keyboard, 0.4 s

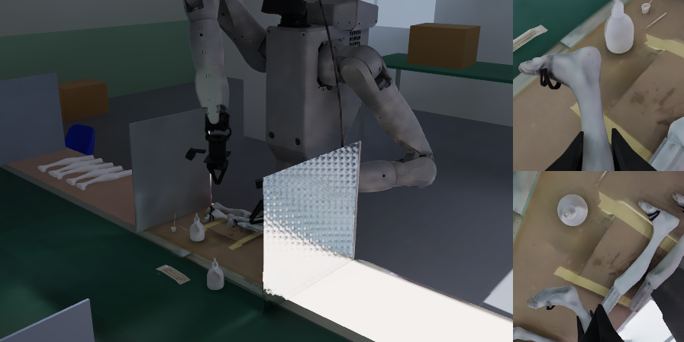R -130 671 1742, -3 100 6, 20 -5 98, 0. L -13 794 1701, -83 55 -14, -4 19 98, 22. Camera 868, 0 34 94, 100 0 0

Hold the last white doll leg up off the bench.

L> a37 r12 w40 k7 e7 j2 x22
